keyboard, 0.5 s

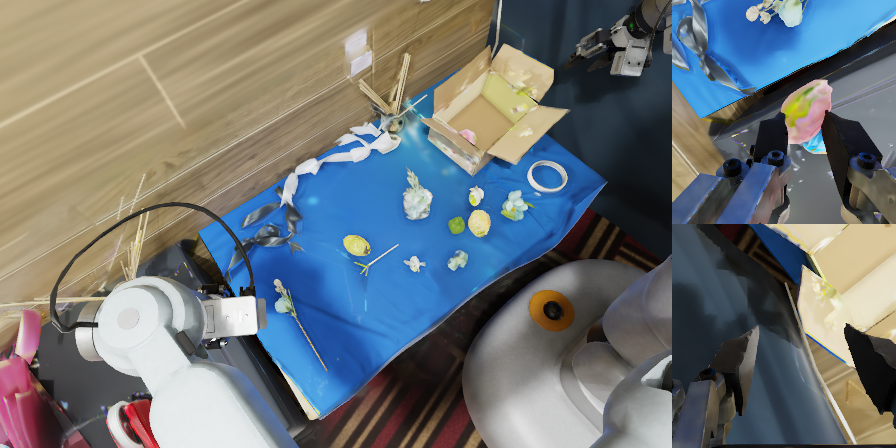R 491 671 692, -19 92 33, -98 -20 -2, 54. L -223 665 161, -7 96 27, 6 28 -96, 20. Camera 897, -6 90 44, 100 6 0

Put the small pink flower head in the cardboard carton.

R> x1 L> d126 r27 w241 i20 q4 l17 x20
